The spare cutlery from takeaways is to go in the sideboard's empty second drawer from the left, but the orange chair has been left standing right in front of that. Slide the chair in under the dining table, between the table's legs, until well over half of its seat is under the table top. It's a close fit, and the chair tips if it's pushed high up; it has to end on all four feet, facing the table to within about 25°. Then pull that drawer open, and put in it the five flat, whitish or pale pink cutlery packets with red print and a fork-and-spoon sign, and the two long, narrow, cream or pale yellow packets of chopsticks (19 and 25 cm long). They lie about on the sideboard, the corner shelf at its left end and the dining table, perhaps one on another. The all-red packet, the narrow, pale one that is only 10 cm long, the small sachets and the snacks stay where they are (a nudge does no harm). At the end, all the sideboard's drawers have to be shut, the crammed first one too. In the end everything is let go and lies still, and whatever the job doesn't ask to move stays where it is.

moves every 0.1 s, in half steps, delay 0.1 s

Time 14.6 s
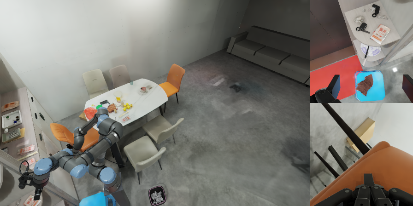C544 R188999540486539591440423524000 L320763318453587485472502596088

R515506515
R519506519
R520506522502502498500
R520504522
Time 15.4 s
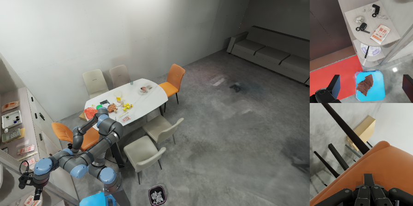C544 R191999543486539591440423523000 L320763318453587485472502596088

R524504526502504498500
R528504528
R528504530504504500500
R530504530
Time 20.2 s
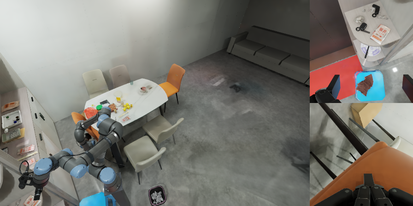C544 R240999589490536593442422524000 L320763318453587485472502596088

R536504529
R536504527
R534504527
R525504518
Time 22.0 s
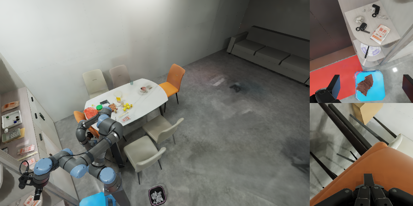C544 R244999594490536593441422524000 L320763318453587485472502596088

R485502481
R476500474
R465494455
R461492437
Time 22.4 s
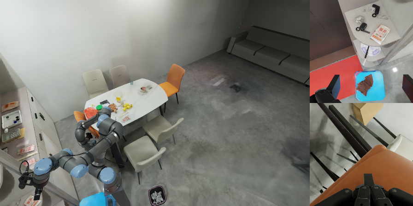C544 R241999589491536593441423524000 L320763318453587485472502596088

R450474412498496504500
R445460400497492508500
R446432396495484516514
R447416400493478520508
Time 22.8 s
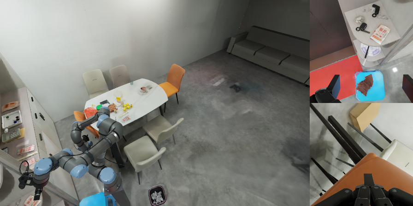C544 R231999572485536592443421522000 L320763318453587485472502596088

R453402406490472523514
R453400408490472525500
R457398409490472527512
R455398408490472527506
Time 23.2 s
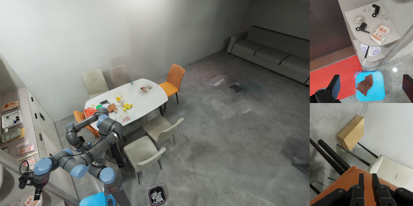C544 R222981555463538585454413518014 L320763318453587485472502596088

R454398410490470525511
R452398412490470523506
R450396414490470521510
R446396414492468522505
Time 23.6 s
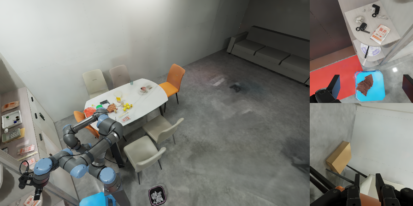C544 R214962538442535573464408516026 L320763318453587485472502596088

R442394418495468520508
R440396421495468520500
R435394425495468518506
R435394427495466516500
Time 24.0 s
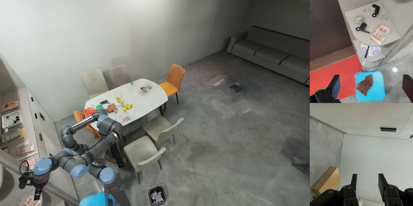C544 R202942524424529558474404513034 L320763318453587485472502596088

R431394429499464514505
R429394433499464514500
R424394438501466512500
R422392440499466510500
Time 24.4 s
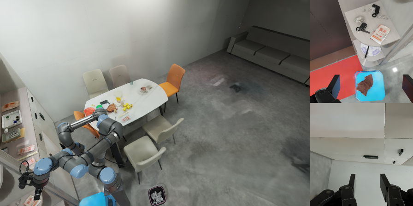C544 R189923511411522539480403509039 L320763318453587485472502596088

R420396444501466510500
R422396446501464510500
R431410455503468508500
R439420461504472506500
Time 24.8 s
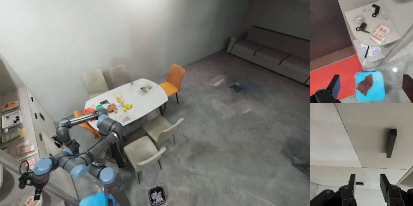C544 R175904500403516518484401504039 L320763318453587485472502596088

R456446473502482504500
R467458480502488504500
R485480491500494502500
R492492499
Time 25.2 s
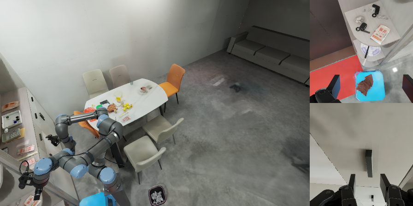C544 R168895496401514509486401501039 L320763318453587485472502596088

hold
hold
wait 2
R484502501
R468504502
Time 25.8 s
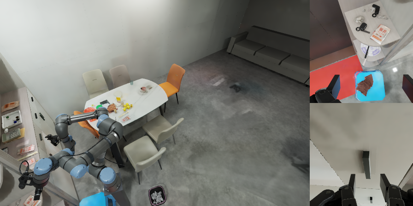C544 R168895496401514509486401501039 L320763318453587485472502596088

R444510504
R433514507
R437512505
R452510504
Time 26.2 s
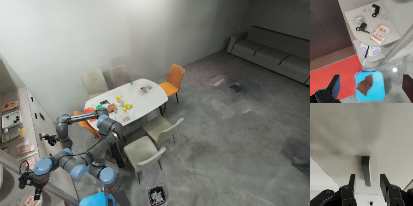C544 R156896497401514509486401502039 L320763318453587485472502596088

R466510503
R472510504
R486508503500500498461
R496506502500500498461
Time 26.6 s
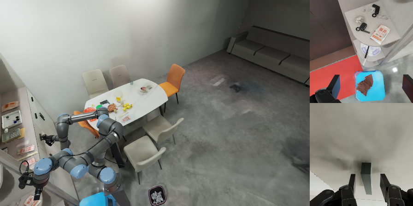C544 R151897497401514509486401502038 L320763318453587485472502596088

R502504502500500500461
R500500500500500500477
R500502500500500500484
R500502500500500500484
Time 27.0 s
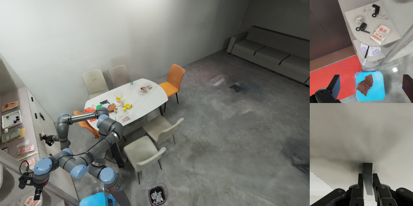C544 R151897497401514508486401502016 L320763318453587485472502596088

R500502500500500500484
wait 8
R511502509
R525502518
R546502533
R555502542
R563502549
R563502549
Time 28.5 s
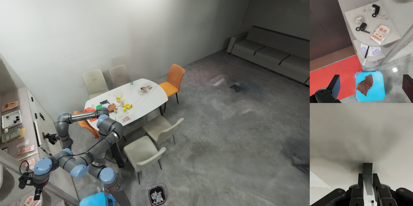C544 R160897504401514508486401502016 L320763318453587485472502596088

R565500549
R566500551
R566500551
R564500551
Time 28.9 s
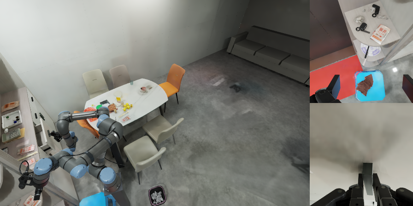C544 R172898513401514508486401502016 L320763318453587485472502596088

R565500549
R564500551
R566500551
R564500551
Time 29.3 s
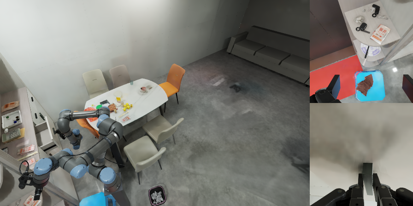C544 R184898522401514508486401502016 L320763318453587485472502596088

R559500546
R553500540
R542500533
R534500527
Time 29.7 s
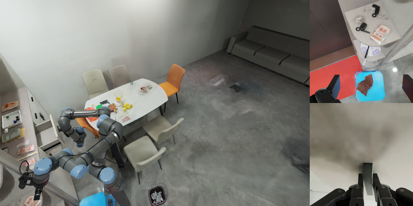C544 R194898530401514508486401501016 L320763318453587485472502596088

R517500513
R507500509
R502500502500500500524
R502500502500500500524
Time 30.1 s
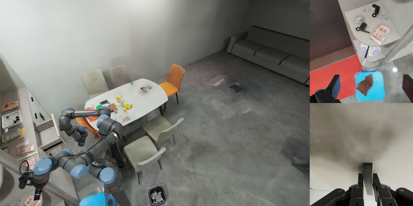C544 R196898531401514508486401501016 L320763318453587485472502596088

R502500502500500500524
R500500502500500500516
hold
hold
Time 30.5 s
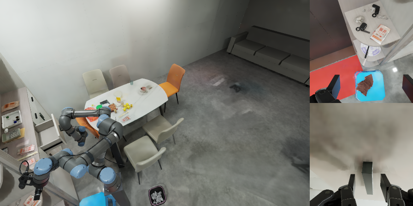C544 R196898532401514508486401502040 L320763318453587485472502596088

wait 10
R519500491
R535500483
R561486466498504496500
R571472459495506492500
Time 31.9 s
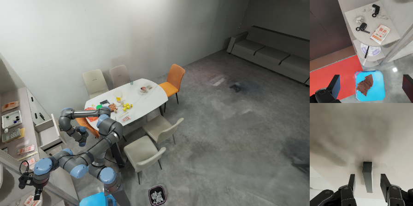C544 R201897529401515509485401502040 L320763318453587485472502596088

R567428457485514481517
R553394462480520474517
R539372463476524468529
R533378462476524468517
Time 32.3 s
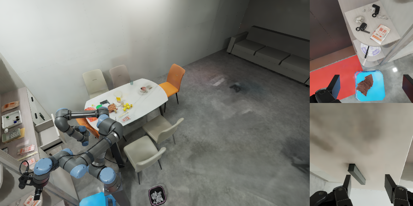C544 R212881522407531517471405514057 L320763318453587485472502596088

R517390455476524468521
R506402448476524470510
R488418439476524470515
R479426432476524470506
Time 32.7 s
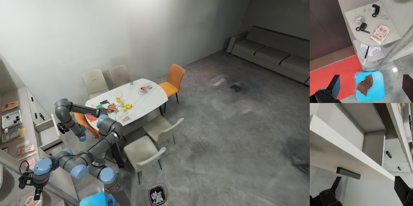C544 R214863513419553525456417534078 L320763318453587485472502596088

R464440423476524470509
R454448416476524470500
R439466407476524470500
R429472403476524470500
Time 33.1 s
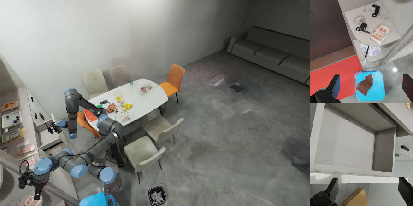C544 R206854498435571527448433553087 L320763318453587485472502596088

R419480396474524468500
R418480392474526466500
R416482390474526466500
R416486390474526466500
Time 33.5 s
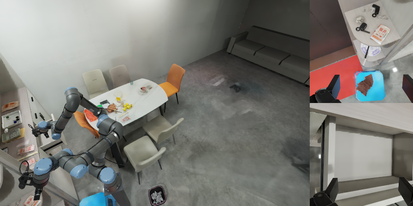C544 R193851481454585523446452569087 L320763318453587485472502596088

R414486389474526466500
R414486389475526464500
R416486392475526464500
R418486394474526466500
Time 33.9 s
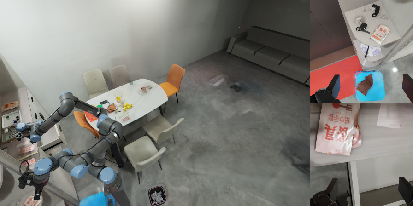C544 R177847460477596514450476583087 L320763318453587485472502596088

R429490407480522470500
R438492419484518475500
R456496443487512483500
R467498457491510487500
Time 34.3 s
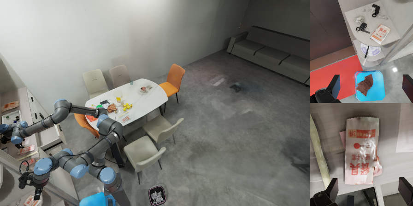C544 R163844442498600502460497592087 L320763318453587485472502596088

R485502481496506494500
R493502491
R500504502
hold
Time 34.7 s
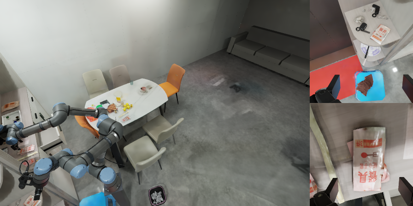C544 R161844440501600500463500593087 L320763318453587485472502596088

hold
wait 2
R500520502
R498540502
R494572506500502500500
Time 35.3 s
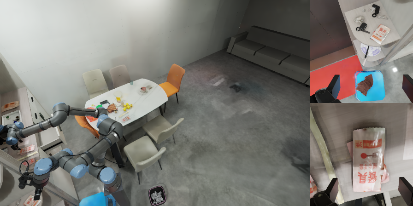C544 R161846440500600500463500593087 L320763318453587485472502596088

R492588505500504500500
R494586506
R498572504
R500554502
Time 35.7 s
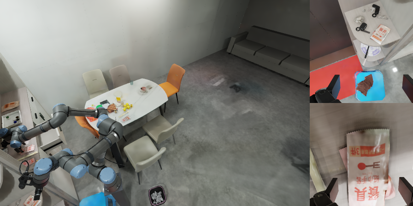C544 R160860441500600500464500593087 L320763318453587485472502596088

R500546502
R500526500
R502514500
R502502500500500500460
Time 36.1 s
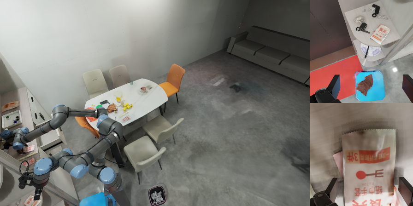C544 R159867441500600500464500593087 L320763318453587485472502596088

R500502500500500500460
R500498500500500500460
R500500498500500500471
R502502500500500500472
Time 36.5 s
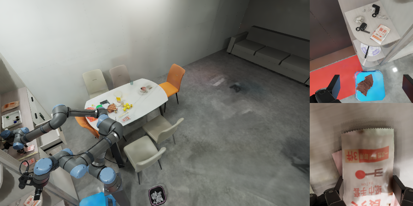C544 R159867441500600500464500593069 L320763318453587485472502596088

R500500500500500500473
R502500500500500500473
hold
hold
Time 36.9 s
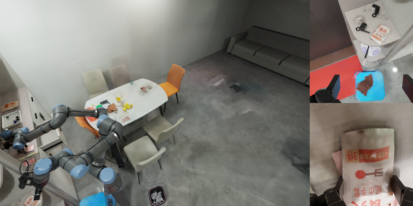C544 R160867441500600500464500593069 L320763318453587485472502596088

hold
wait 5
R504480502
R506458504
R514428527500514500490
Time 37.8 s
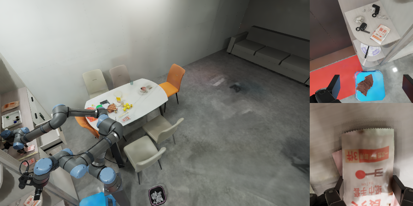C544 R160865441500600501465500593069 L320763318453587485472502596088

R521412548498526500490
R533432593498556500490
R541462621500576500490
R544488644500594502490
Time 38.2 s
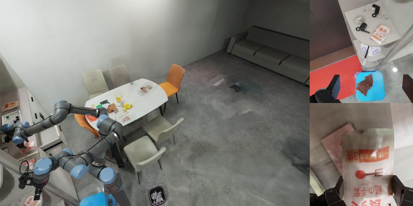C544 R165854452501600500487500599069 L320763318453587485472502596088

R544492644500598502490
R544498644500598502490
R544500642500598500490
R537534629500586500490
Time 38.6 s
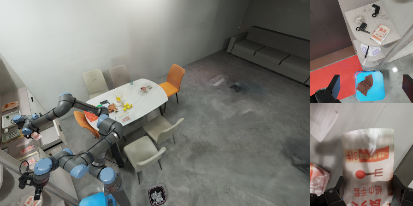C544 R174854482501600500554500584069 L320763318453587485472502596088

R532568615500576500490
R521612572500546502490
R511634539500524500490
R503650510
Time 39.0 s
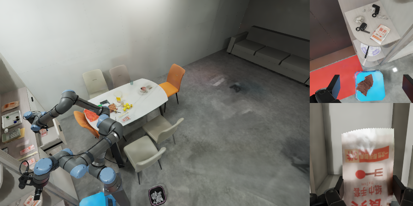C544 R179868497500600500579500561069 L320763318453587485472502596088

R500650504
R500650500
R500648500
R502626500
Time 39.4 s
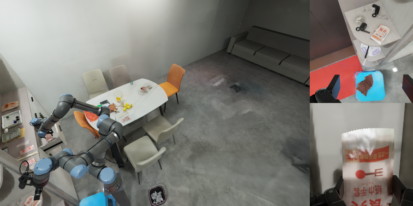C544 R179899498500600500580500560069 L320763318453587485472502596088

R502608500
R498574500
R498558500
R496526500500500502518
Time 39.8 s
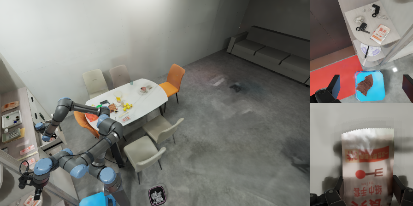C544 R179915498501600500580500560069 L320763318453587485472502596088

R498512500500500502518
R498500500500500500518
R498498500500500500513
hold
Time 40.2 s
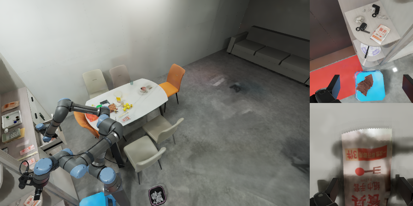C544 R179916498500600500580500560087 L320763318453587485472502596088

hold
hold
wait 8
R500480500
R500460500
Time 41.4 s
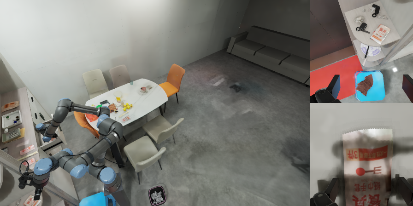C544 R179916498500600500580500560087 L320763318453587485472502596088

R500422500
R500402500
R500372500
R502362500
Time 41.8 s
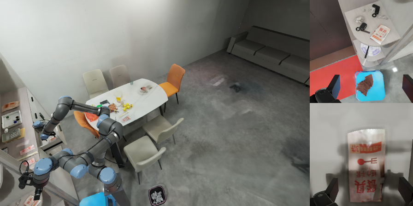C544 R179899498500600500580500560087 L320763318453587485472502596088

R502352500
R500352500
R495352492500494500500
R493352483500488500500
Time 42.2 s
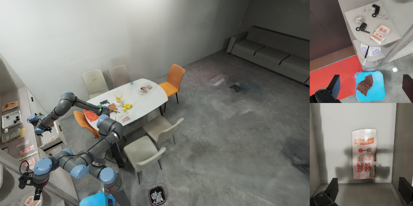C544 R179872498501600500580500560087 L320763318453587485472502596088

R482376445500458500500
R472396414500434500500
R464438387500412500500
R464468385500408500500
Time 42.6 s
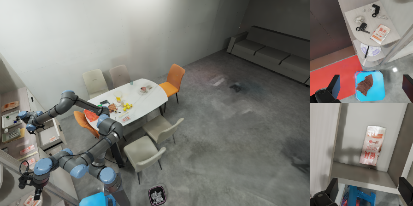C544 R174851484500600500553500585087 L320763318453587485472502596088

R465490381500404500500
R465490381500404500500
R464492383500404500500
R464492383500404500500
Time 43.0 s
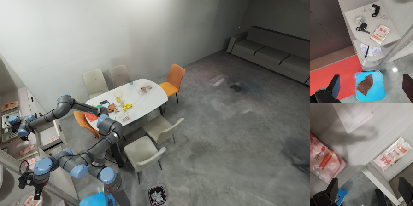C544 R167849463500600500494500600087 L320763318453587485472502596088

R468492393500414500500
R471494404500426500500
R479498430500448500500
R484500447500462498500
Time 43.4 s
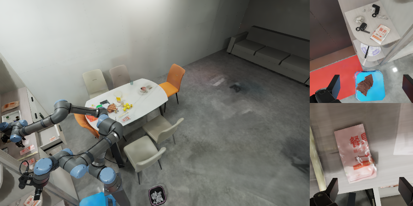C544 R162847445500600500448500585087 L320763318453587485472502596088

R494502475500482498500
R497504488500492500500
R502506500
hold
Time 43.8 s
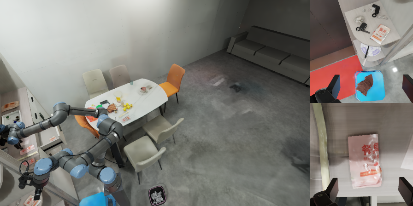C544 R161847442500600500441500581087 L320763318453587485472502596088

hold
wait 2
R500518498500498500500
R500538496500494500500
R498568496500490500500
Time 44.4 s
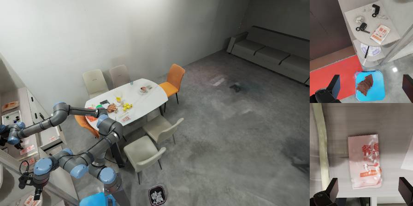C544 R161849442500600499440500580087 L320763318453587485472502596088

R498590496502486498500
R500588496502490498500
R500576498
R502558500
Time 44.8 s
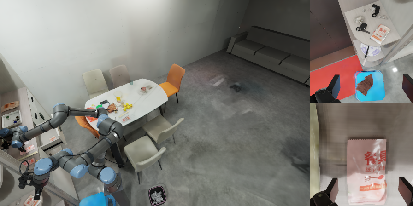C544 R160863441500600500435500576087 L320763318453587485472502596088

R500552502
R502532502
R502518502
R502506502500500500460
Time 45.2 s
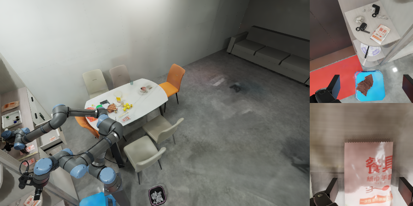C544 R161869441500600500435500576087 L320763318453587485472502596088

R500504500500500500460
R500504500500500500460
R502500502500500498471
R502500502500500498473
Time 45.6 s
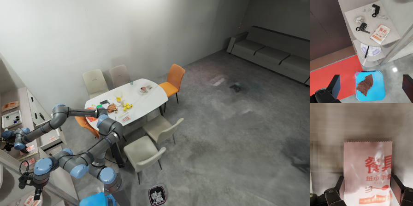C544 R161868441500600500435500576069 L320763318453587485472502596088

R502502502500500498473
R500504502500500500474
R500504502
R500504502
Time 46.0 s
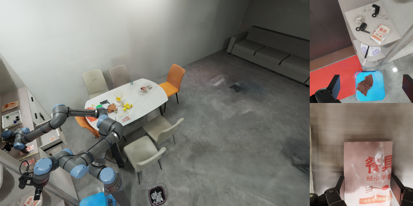C544 R161868441500600500435500576068 L320763318453587485472502596088

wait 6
R504482502
R506462504
R514428521500512500490
R517408535500522500490
